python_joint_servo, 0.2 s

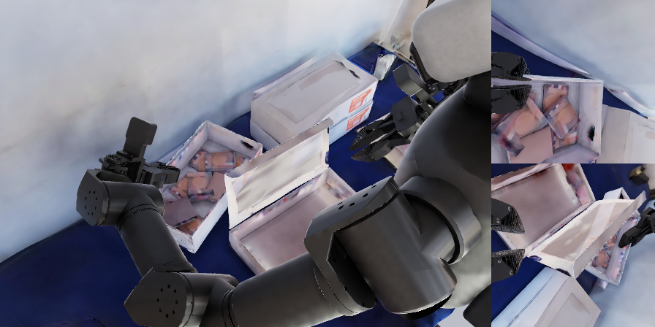R joints 27 -26 4 -159 16 68 52, 295 -130 166, 45 54 -71, 77 -64 0, 21. L joints -38 33 -32 -66 7 17 -64, 569 173 90, 24 -71 -66, -95 -33 1, 3. Camera -109 544 1062, 47 -41 -78, -66 -75 0
right.servo_j([0.477, -0.460, 0.063, -2.768, 0.275, 1.183, 0.915])
right.gripper.move(0.021)
left.servo_j([-0.661, 0.584, -0.556, -1.156, 0.115, 0.298, -1.117])
left.gripper.move(0.003)

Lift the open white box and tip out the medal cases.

right.gripper.move(0.020)
left.servo_j([-0.721, 0.628, -0.532, -1.323, 0.138, 0.454, -1.200])
left.gripper.move(0.000)
